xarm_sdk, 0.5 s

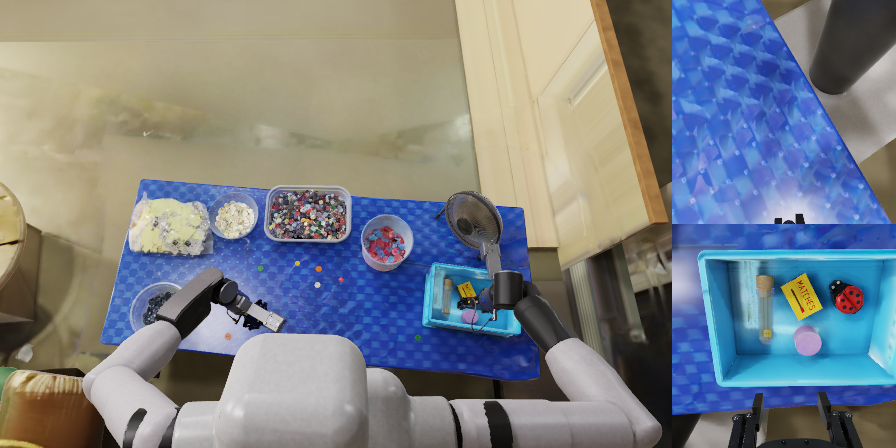R 264 -407 185, 0 1 -100, -18 -98 -1, 52. L 259 173 47, -17 -31 -94, -86 50 -1, 12. Camera 58 -22 1419, 34 -2 -94, -2 -100 1
right.set_servo_cartesian([263.8, -406.8, 184.7, -179.6, 0.1, -10.2])
right.set_gripper_position(624)
left.set_servo_cartesian([258.9, 173.1, 46.9, -179.6, -20.8, -120.4])
left.set_gripper_position(143)

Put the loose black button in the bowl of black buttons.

right.set_servo_cartesian([263.7, -406.5, 184.6, -179.7, 0.1, -10.2])
right.set_gripper_position(623)
left.set_servo_cartesian([257.4, 173.4, 77.7, -179.9, -20.8, -120.1])
left.set_gripper_position(103)
